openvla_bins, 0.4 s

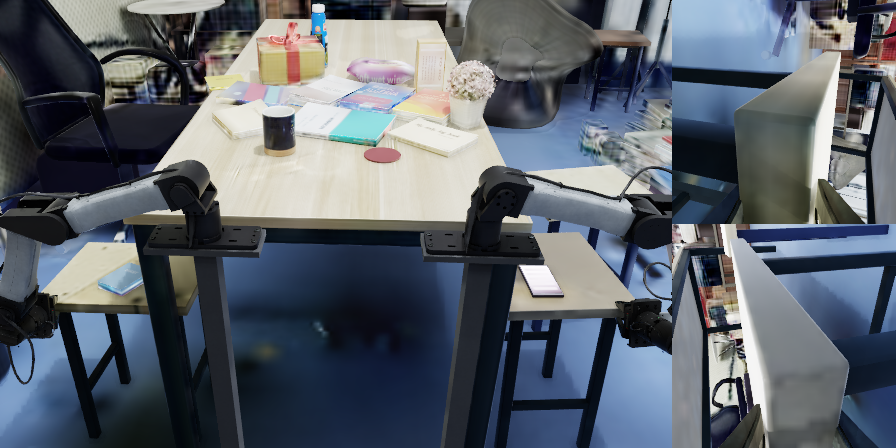R 643 195 1349, -12 -19 97, 4 98 20, 31. L -675 193 1428, 0 -17 98, -1 -98 -17, 32. Camera 580, 0 -87 -50

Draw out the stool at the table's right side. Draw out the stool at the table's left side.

122 134 132 124 124 131 0 135 133 133 127 131 124 0
